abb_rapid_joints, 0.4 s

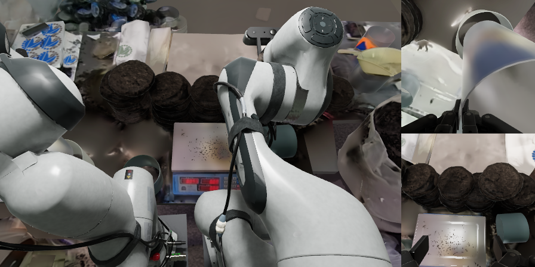R joints -6 -62 -6 -159 0 123 -9, 348 -198 564, 47 1 -89, -2 -100 -2, 89. L joints 87 10 -50 -111 33 115 85, 396 585 451, -21 30 -93, -88 -47 4, 6. Camera -109 -3 1092, 50 -5 -87, -6 -100 3
T_ROB_R: MoveAbsJ [-6.1,-62.3,-6.1,-159.2,-0.1,123.4,-8.8], vmax, fine, tool0;
T_ROB_R: g_MoveTo 89.1;
T_ROB_L: MoveAbsJ [87.5,9.8,-50.2,-111.5,33.3,115.3,84.9], vmax, fine, tool0;
T_ROB_L: g_MoveTo 6.4;

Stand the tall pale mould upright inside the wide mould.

T_ROB_L: MoveAbsJ [87.8,9.1,-50.1,-112.3,33.6,115.9,85.1], vmax, fine, tool0;
T_ROB_L: g_MoveTo 0.4;
